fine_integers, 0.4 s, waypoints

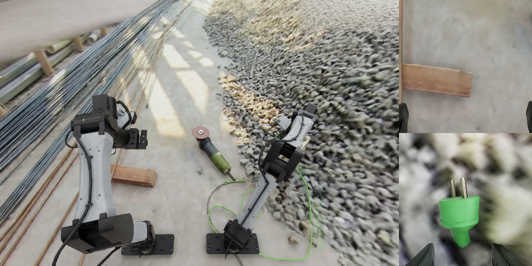R 460 -492 102, 40 -7 -91, 53 -80 29, 46. L 280 205 306, 46 -1 -89, -1 -100 1, 98. Camera -126 -58 821, 66 2 -75, 0 -100 -3
46002,-49162,10220,27537,9014,5410,4571,28011,20507,30621,30410,-196,7399,9816

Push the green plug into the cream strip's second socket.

46422,-48696,9314,27659,9163,5564,4600,28004,20503,30626,30407,-195,7398,9820
